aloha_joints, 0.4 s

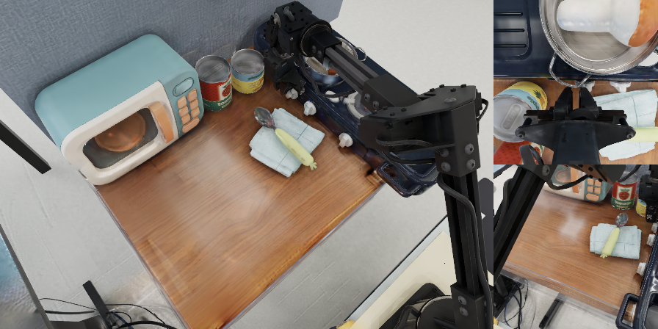R joints -13 48 -33 -4 73 -106, 447 -119 45, 1 -9 -100, -100 -4 -1, 14. Camera 154 198 545, 36 -29 -89, -61 -79 1
[-0.232, 0.839, -0.580, -0.067, 1.277, -1.844, 0.25]

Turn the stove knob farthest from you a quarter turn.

[-0.244, 0.792, -0.477, -0.068, 1.219, -1.846, 0.25]
